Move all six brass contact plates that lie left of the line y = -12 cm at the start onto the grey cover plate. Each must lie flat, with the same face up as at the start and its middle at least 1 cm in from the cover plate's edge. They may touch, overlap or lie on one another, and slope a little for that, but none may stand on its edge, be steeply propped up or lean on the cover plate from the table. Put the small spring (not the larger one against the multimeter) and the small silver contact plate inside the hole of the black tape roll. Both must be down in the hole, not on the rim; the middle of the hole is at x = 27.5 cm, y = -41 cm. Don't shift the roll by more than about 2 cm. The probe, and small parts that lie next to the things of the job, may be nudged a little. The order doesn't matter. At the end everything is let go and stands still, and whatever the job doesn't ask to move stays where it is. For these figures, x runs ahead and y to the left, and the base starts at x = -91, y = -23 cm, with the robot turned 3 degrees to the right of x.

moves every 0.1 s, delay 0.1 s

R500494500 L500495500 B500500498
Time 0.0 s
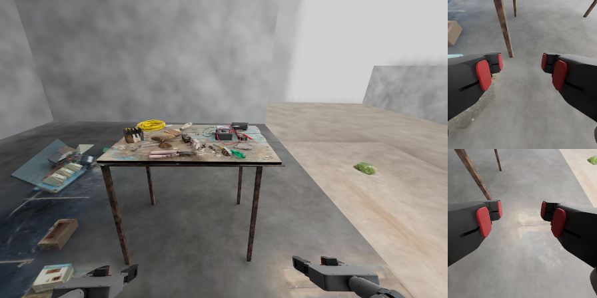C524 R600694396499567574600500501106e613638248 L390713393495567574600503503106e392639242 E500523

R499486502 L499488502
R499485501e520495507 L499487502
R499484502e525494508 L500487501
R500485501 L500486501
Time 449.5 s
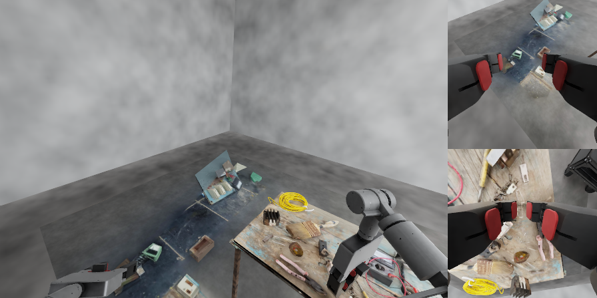C523 R620700372498600504410500456019e619607301 L391708396496567574600503503106e396641245 E500523

R500500500500500500512
R500500500500500500510
hold
hold
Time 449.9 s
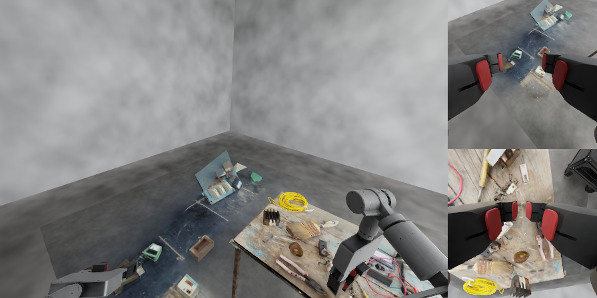C523 R620700372498600504410500456023e619607301 L391708396496567574600503503106e396641245 E500523

R500500500500500500513
hold
hold
R500500500500500500508
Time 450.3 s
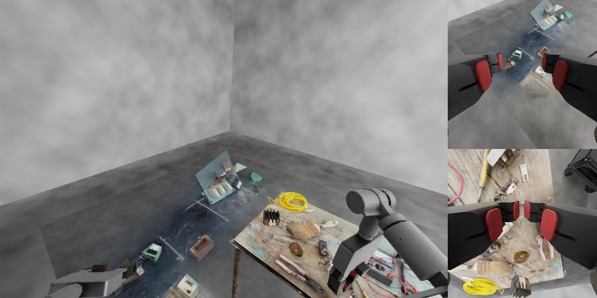C523 R620700372498600504410500456023e619607301 L391708396496567574600503503106e396641245 E500523

R501500500500500500514
hold
hold
R500500500500500500514
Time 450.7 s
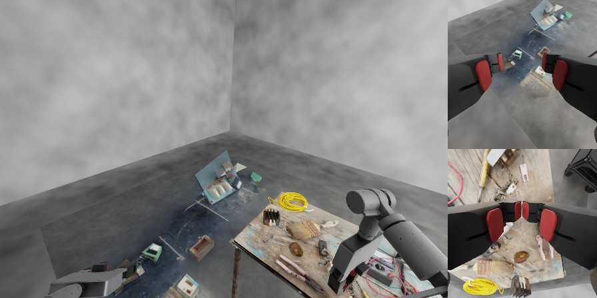C523 R620699372498600504410500456037e619607301 L391708396496567574600503503106e396641245 E500523

hold
hold
R500500500500500500508
R500500500500500500514
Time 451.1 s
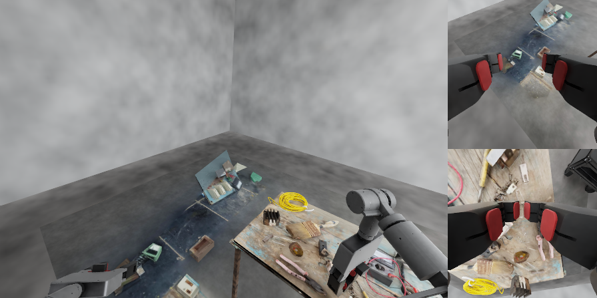C523 R620700372498600504410500456039e619607301 L391708396496567574600503503106e396641245 E500523

hold
hold
R500500500500500500513
R500500500500500500510
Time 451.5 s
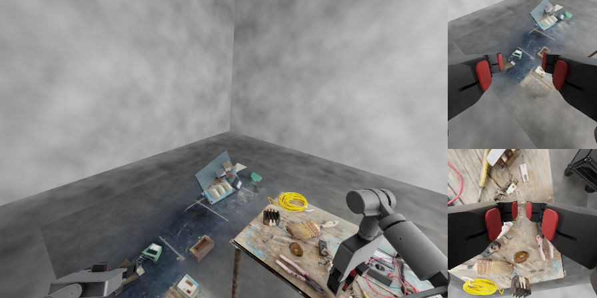C523 R620700372498600504410500456038e619607301 L391708396496567574600503503106e396641245 E500523

hold
R500500500500500500506
R500500500500500500515
hold
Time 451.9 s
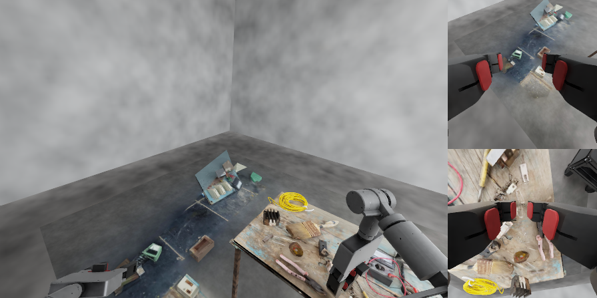C523 R620700372498600504410500456037e619607301 L391708396496567574600503503106e396641245 E500523

hold
R500500500500500500509
R500500500500500500512
hold
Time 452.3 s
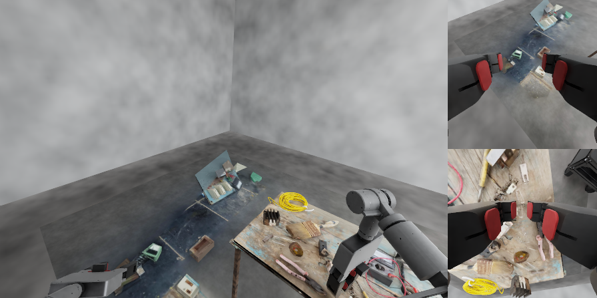C523 R620700372498600504410500456036e619607301 L391708396496567574600503503106e396641245 E500523

hold
R500500500500500500513
R500500500500500500512
hold
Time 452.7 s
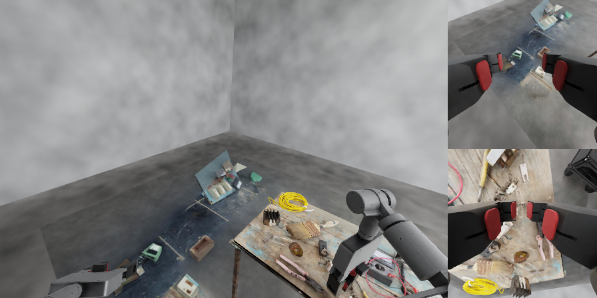C523 R620700372498600504410500456036e619607301 L391708396496567574600503503106e396641245 E500523

hold
R500500500500500500510
R500500500500500500512
hold
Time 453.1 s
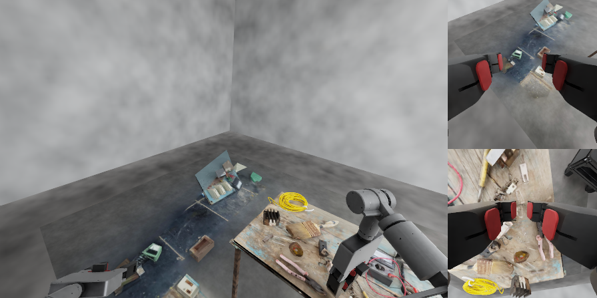C523 R620700372498600504410500456034e619607301 L391708396496567574600503503106e396641245 E500523

hold
R500499500500500500513
R500499500500500500510
R500500500
